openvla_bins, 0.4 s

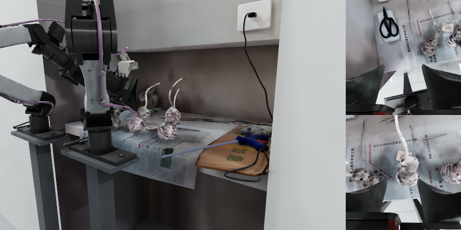R -159 -34 892, 56 37 74, 74 17 -65, 69. L -375 -133 994, 60 47 64, 66 15 -73, 86. Camera 258, 0 -98 -20

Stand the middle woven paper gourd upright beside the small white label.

128 128 128 128 128 128 203 128 128 128 128 128 128 255
